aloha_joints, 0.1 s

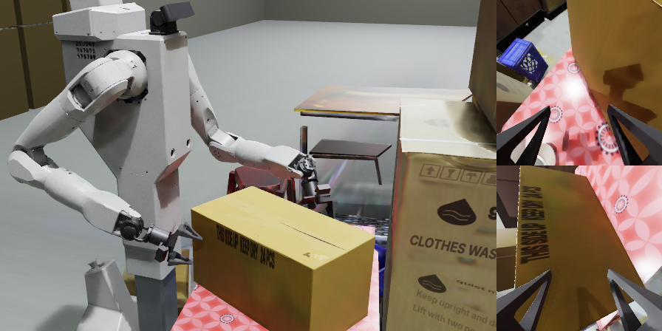R joints 52 -4 -6 121 -91 -17 1, 287 -223 174, 90 24 -35, -34 -9 -94, 89. L joints 16 23 -28 -89 2 42 37, 632 68 195, 44 -55 -71, -78 -63 1, 89. Camera 976 -1586 1013, -33 88 -34, 94 35 0
[0.285, 0.401, -0.489, -1.547, 0.036, 0.739, 0.650, 0.99, 0.911, -0.076, -0.110, 2.119, -1.597, -0.299, 0.016, 0.99]

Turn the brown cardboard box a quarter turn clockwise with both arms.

[0.271, 0.384, -0.495, -1.568, 0.028, 0.757, 0.623, 0.99, 0.889, -0.064, -0.072, 2.119, -1.570, -0.280, -0.005, 0.99]
